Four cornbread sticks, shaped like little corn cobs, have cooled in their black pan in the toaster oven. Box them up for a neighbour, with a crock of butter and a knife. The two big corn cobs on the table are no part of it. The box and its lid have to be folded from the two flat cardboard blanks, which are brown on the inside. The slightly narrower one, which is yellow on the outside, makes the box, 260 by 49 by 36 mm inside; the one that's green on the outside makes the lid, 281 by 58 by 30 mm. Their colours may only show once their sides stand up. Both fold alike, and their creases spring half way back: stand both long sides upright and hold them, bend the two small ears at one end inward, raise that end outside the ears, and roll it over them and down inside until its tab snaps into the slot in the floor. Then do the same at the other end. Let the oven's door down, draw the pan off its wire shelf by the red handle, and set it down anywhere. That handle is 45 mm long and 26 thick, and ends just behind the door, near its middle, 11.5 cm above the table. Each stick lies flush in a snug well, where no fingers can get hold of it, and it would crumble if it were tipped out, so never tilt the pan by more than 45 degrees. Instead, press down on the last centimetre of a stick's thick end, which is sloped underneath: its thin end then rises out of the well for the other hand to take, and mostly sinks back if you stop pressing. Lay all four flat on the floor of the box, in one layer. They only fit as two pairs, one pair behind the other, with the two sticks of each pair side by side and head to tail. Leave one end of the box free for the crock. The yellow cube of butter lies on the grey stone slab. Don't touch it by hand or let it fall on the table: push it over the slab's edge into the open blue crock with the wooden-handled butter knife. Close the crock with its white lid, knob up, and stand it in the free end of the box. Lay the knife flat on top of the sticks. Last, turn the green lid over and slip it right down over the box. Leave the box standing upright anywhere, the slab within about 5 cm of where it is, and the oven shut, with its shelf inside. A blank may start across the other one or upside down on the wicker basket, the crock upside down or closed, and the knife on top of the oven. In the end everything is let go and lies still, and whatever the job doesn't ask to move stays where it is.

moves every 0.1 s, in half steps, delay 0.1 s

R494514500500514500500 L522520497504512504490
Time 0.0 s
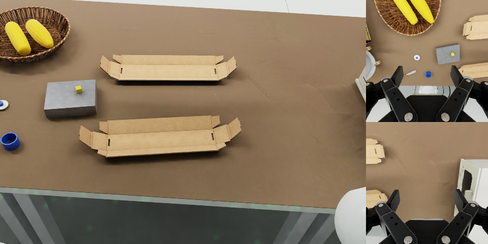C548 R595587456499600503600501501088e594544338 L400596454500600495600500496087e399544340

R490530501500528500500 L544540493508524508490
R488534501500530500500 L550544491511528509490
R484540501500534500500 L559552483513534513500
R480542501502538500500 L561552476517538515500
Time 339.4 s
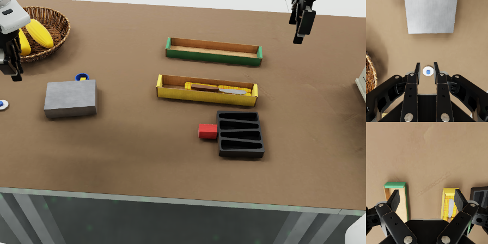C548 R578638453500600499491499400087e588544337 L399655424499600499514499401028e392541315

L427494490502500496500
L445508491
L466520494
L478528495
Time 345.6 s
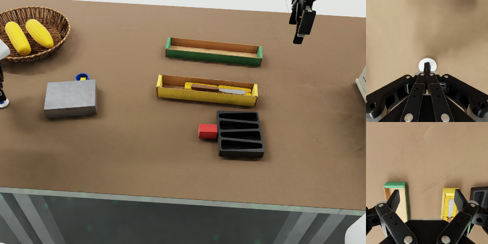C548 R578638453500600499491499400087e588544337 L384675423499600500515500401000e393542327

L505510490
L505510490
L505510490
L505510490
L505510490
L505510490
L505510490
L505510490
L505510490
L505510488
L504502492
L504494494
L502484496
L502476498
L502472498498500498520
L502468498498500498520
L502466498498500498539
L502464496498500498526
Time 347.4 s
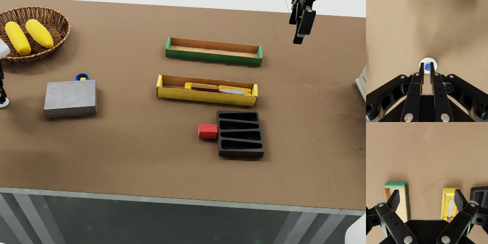C548 R578638453500600499491499400087e588544337 L384675423500600500515501401017e393542327

L502466496498500498520
L502470494498500498508
L502474494
L502476492
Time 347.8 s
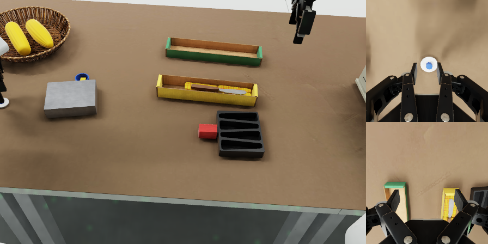C548 R578638453500600499491499400087e588544337 L384673424500600501515501401040e393542326

L502478492
L502478492
L502478492
L502478492
L502478492
L502478496
L500482498
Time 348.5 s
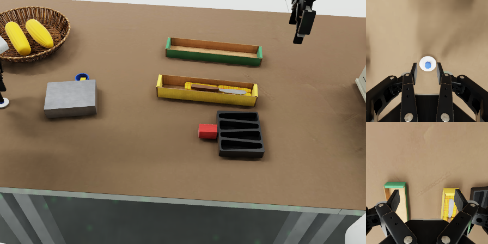C548 R578638453500600499491499400087e588544337 L384672423500600500515500401040e393541325

L500490498
hold
hold
hold
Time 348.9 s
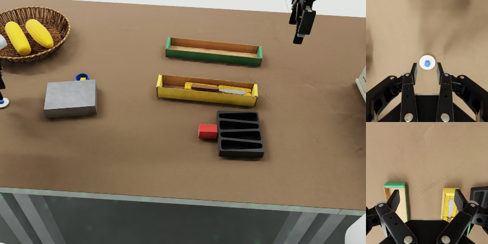C548 R578638453500600499491499400087e588544337 L385670423501600500515500401040e392541323

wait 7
L496510502
L496516502
L496522502
L496526504
L496528506
L498528508
L499528510
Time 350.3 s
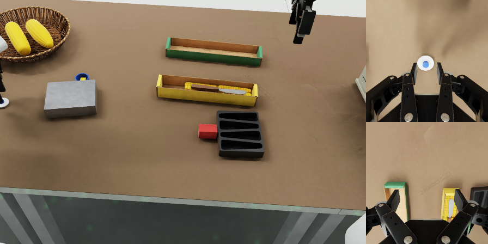C548 R578638453500600499491499400087e588544337 L384672422500600498515498401040e393541325

L501526510
L500526508
L502526508
L502522508
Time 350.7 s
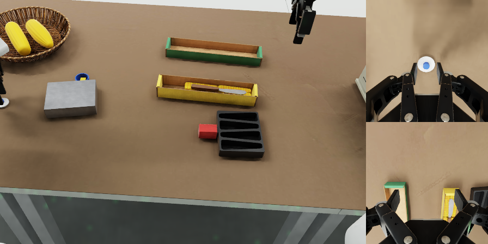C548 R578638453500600499491499400087e588544337 L384674422499600498515498401040e393542327

L504518508
L504514508
L504512508
L504510508506500498460
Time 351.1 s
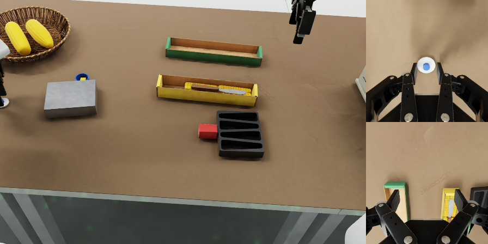C548 R578638453500600499491499400087e588544337 L384676422499600498514498401040e394542328

L504510508506500498460
L504510504504498498461
L504508504502498498478
L504508504502498498488
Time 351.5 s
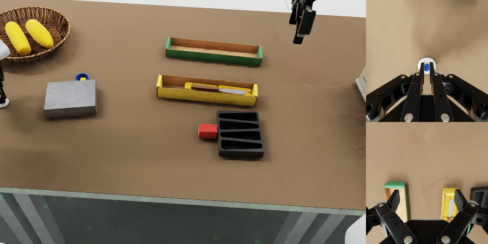C548 R578638453500600499491499400087e588544337 L384676423499600499514499401012e394542328

L504508504502498498488
L504508504502498498488
L504508504
L504508504
L504508502
L502508502
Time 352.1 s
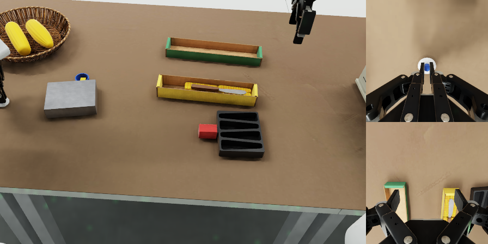C548 R578638453500600499491499400087e588544337 L384676423500600499515499401012e394542328

L502508500
L502508500
L502508498
L502508498
L502508498
L502508498
L502508498
L502508498
L502508498
L502508498
L502508498
L502508498
L502508498
L502478498
L500450498
L510426503500492500490
L520402507500482500490
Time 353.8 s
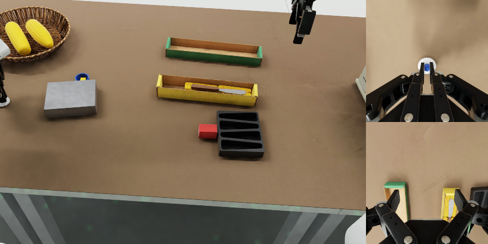C548 R578638453500600499491499400087e588544337 L384675423500600500515500401012e394542327

L535408514500466500490
L545424517500454502490
L551448519498448502490
L553464521496444502490
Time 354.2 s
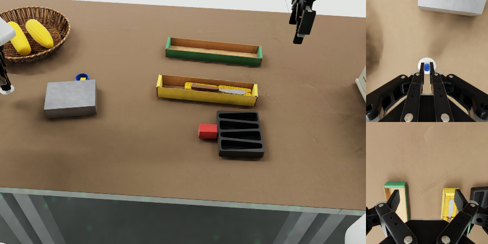C548 R578638453500600499491499400087e588544337 L390666426501600501529501404012e393541323

L554470525496442502490
L554474529496440502490
L554476533494440502490
L556478533494440502490
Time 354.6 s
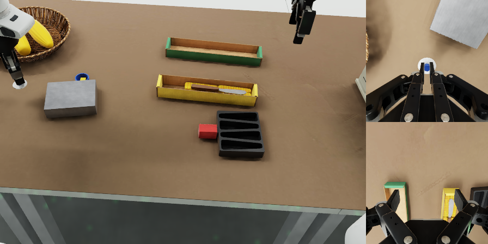C548 R578638453500600499491499400087e588544337 L398664429501600502553501415012e395541324

L556478535494440502490
L556478535494440502490
L554478535494440502490
L554476535496440502490
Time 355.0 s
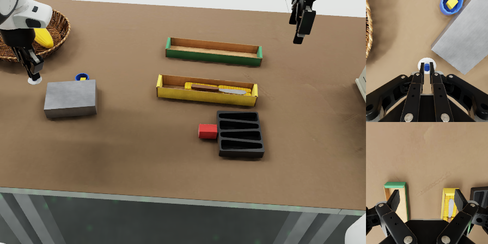C548 R578638453500600499491499400087e588544337 L407663433501600502574500433012e398542328

L554476535496440502490
L556476535496440502490
L556476535496440502490
L556476535496440502490
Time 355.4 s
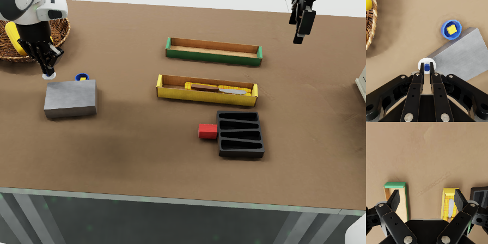C548 R578638453500600499491499400087e588544337 L416663438501600502590500456012e400542332

L556474535494440502490
L556474537494440502490
L556474537496442502490
L554476537496442502490
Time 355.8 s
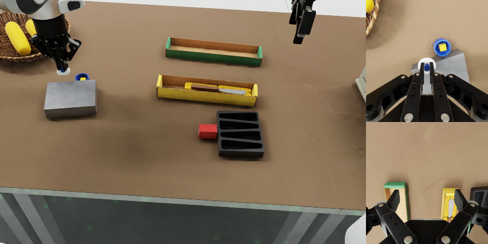C548 R578638453500600499491499400087e588544337 L424662442501600501598499483012e403543336

L540478528496456502490
L533488522496462502490
L527494516496466502490
L525498513496468502490
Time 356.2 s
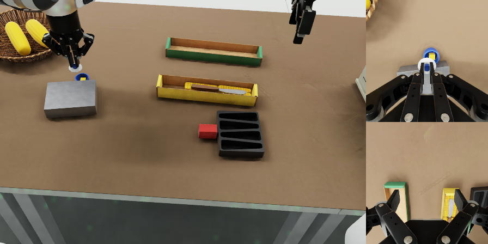C548 R578638453500600499491499400087e588544337 L431662445501600501600499503012e406545340

L519494511498476502490
L513494509498484502490
L506494508500488502490
L504494508500492502490
